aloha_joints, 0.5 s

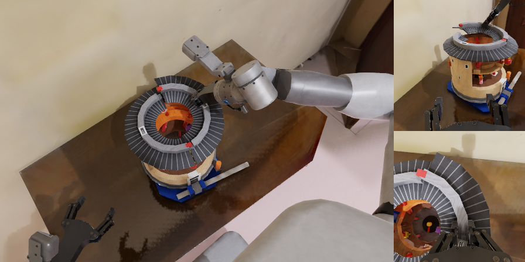R joints 45 64 -48 -121 119 44 -65, 476 -248 277, 64 2 -77, 10 -99 6, 16. L joints -31 77 68 -109 -61 -19 -23, 403 122 247, 48 -86 -17, -87 -49 0, 72. Camera 130 48 901, 37 -31 -88, -65 -76 0
[-0.546, 1.343, 1.180, -1.898, -1.071, -0.333, -0.399, 0.99, 0.784, 1.120, -0.833, -2.107, 2.070, 0.771, -1.133, 0.22]

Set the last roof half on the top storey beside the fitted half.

[-0.546, 1.343, 1.180, -1.898, -1.071, -0.333, -0.399, 1.00, 0.806, 1.099, -0.839, -2.063, 2.124, 0.804, -1.149, 0.00]
